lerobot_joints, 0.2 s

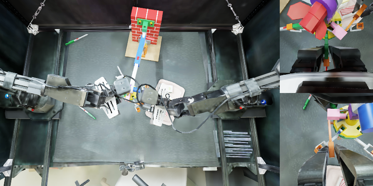R joints 16 -8 26 -40 35 57, -52 -26 215, 17 70 -69, 97 -24 0, 8. L joints -11 -6 19 19 53 -44, -23 65 195, 18 -44 -88, -92 -40 1, 7. Camera -165 -10 877, 23 -1 -97, -1 -100 1
{"right_j1.pos": 15.9, "right_j2.pos": -7.7, "right_j3.pos": 26.3, "right_j4.pos": -39.7, "right_j5.pos": 35.1, "right_j6.pos": 56.6, "right_grip.pos": 12, "left_j1.pos": -11.4, "left_j2.pos": -5.6, "left_j3.pos": 18.8, "left_j4.pos": 19.5, "left_j5.pos": 52.9, "left_j6.pos": -44.4, "left_grip.pos": 12}

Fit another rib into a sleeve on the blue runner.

{"right_j1.pos": 15.9, "right_j2.pos": -7.7, "right_j3.pos": 26.3, "right_j4.pos": -39.7, "right_j5.pos": 35.1, "right_j6.pos": 56.6, "right_grip.pos": 0, "left_j1.pos": -7.8, "left_j2.pos": -7.8, "left_j3.pos": 21.1, "left_j4.pos": 13.8, "left_j5.pos": 49.7, "left_j6.pos": -31.7, "left_grip.pos": 0}
